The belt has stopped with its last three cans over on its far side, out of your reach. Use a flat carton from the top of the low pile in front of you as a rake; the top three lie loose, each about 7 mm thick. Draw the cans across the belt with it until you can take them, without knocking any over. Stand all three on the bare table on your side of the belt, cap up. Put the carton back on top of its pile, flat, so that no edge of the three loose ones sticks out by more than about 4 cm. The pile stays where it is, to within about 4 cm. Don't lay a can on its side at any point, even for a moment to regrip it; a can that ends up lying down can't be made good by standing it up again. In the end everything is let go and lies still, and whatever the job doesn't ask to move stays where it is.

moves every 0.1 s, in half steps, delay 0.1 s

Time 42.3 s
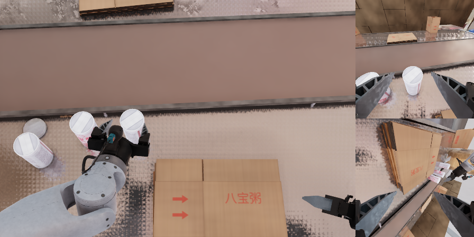C566 R578695286430562536434425499082e624604204 L471697334511551586599500488082e399641242

L496496500
L496498500
L496498502
hold
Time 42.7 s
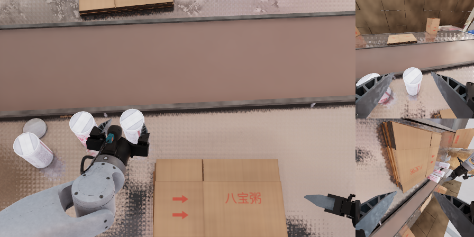C566 R578694286430562537433425499082e624603203 L471696334511550586599500488082e398640241

hold
hold
hold
hold
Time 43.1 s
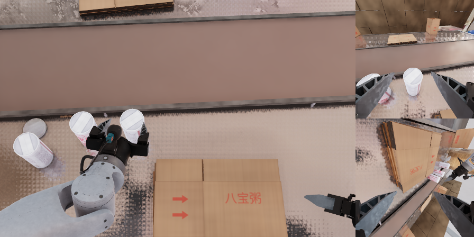C566 R578694286430562537433426499082e624603203 L471696334511550586599500488082e398640241

hold
hold
hold
hold
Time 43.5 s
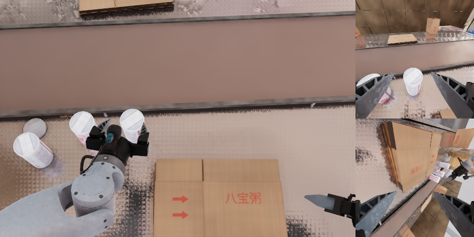C566 R578694286430562537433426499082e624603203 L470696334511550586599500488082e398640241

hold
hold
hold
hold
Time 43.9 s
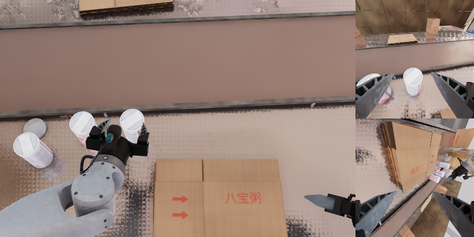C566 R578694286430562537433426499082e624603203 L470696334511550586599500488082e398640241

done
